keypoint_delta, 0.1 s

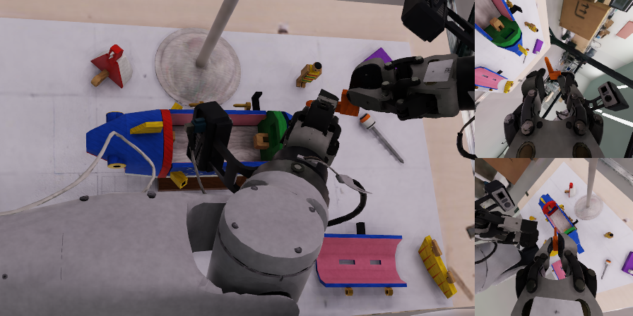R 293 542 255, -74 66 10, 43 37 82, 10. L 247 539 221, 46 51 72, -3 -81 59, 35. Camera 852, 26 92 28, 96 -27 0

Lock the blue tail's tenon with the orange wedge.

R474494507525528494516518480 L493495490484477529501537471
